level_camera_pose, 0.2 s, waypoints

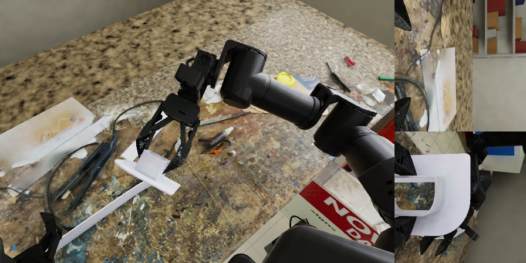R -99 483 233, -46 41 -79, -89 -19 42, 54. L -445 629 154, -59 26 76, 79 1 61, 95. Camera 748, 0 83 56, 100 0 0
R475621308454541421411481542054 L389657289441526576579501561095

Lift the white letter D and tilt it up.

R474612313447521418415493553039
